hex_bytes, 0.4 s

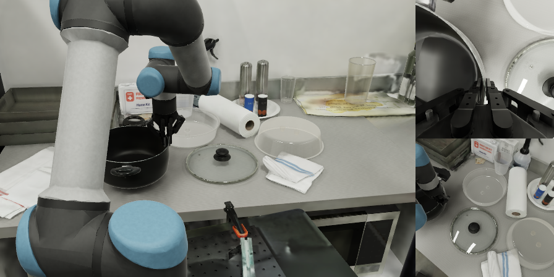R -133 621 1138, 0 100 0, 93 0 37, 7. Camera 734, 0 47 88, 100 0 0

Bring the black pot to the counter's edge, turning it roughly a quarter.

806803813800800800FFF
